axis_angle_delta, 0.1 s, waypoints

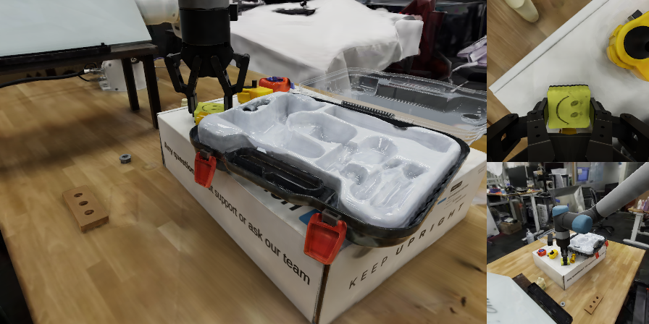R 573 -7 134, -1 -1 -100, 60 -80 0, 46. Camera 208 -388 331, 66 56 -51, 64 -77 -1

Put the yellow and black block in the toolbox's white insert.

position: 0.1 -0.4 2.1; rotation: -0.04 -0.62 0.78 0.1; gripper: 0.6
